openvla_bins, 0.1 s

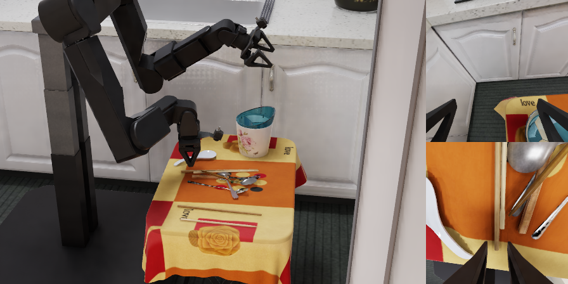R -71 61 2092, 4 89 45, 5 45 -89, 24. L 187 -281 2187, 86 47 21, -14 60 -79, 99. Base. Camera 1052, 0 -89 -46

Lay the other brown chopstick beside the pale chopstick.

123 135 132 131 130 135 64 128 128 128 128 128 128 253 128 128 128
